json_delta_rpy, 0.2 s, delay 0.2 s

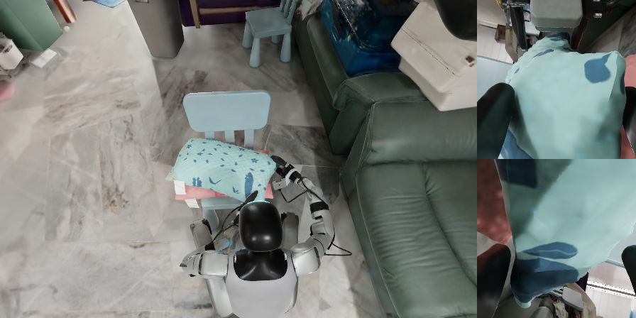R 430 -110 448, 77 62 -18, 7 20 98, 78. L 270 -19 443, 80 -59 -4, -16 -15 -98, 65. Camera -152 49 1418, 53 0 -85, -4 -100 -3

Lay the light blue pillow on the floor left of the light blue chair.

{"right": {"position": {"x": 0.2, "y": 0.2, "z": -1.8}, "rotation": {"roll": -0.4, "pitch": 0.4, "yaw": 0.4}}, "left": {"grip": 0.37}}
